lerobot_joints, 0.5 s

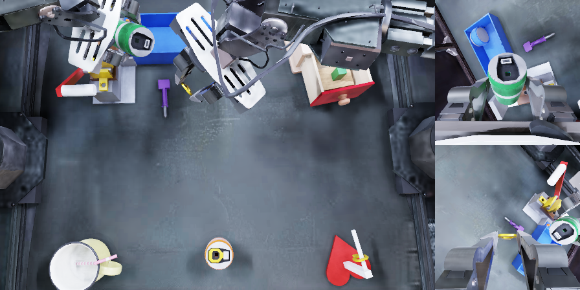R joints -12 10 -9 9 61 123, 75 45 243, -4 46 -89, 74 61 28, 24. L joints 27 -9 23 11 60 -132, 191 153 186, 27 -17 -95, -86 41 -32, 53. Camera -108 3 744, 18 0 -98, -2 -100 0
{"right_j1.pos": -12.4, "right_j2.pos": 10.1, "right_j3.pos": -9.4, "right_j4.pos": 9.2, "right_j5.pos": 61.5, "right_j6.pos": 123.1, "right_grip.pos": 39, "left_j1.pos": 27.1, "left_j2.pos": -8.7, "left_j3.pos": 23.2, "left_j4.pos": 10.8, "left_j5.pos": 59.6, "left_j6.pos": -132.1, "left_grip.pos": 84}

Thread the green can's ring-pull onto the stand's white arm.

{"right_j1.pos": -8.7, "right_j2.pos": 4.6, "right_j3.pos": 2.0, "right_j4.pos": 13.5, "right_j5.pos": 63.2, "right_j6.pos": 111.5, "right_grip.pos": 0, "left_j1.pos": 27.7, "left_j2.pos": -10.2, "left_j3.pos": 22.2, "left_j4.pos": 15.0, "left_j5.pos": 63.2, "left_j6.pos": -119.1, "left_grip.pos": 19}
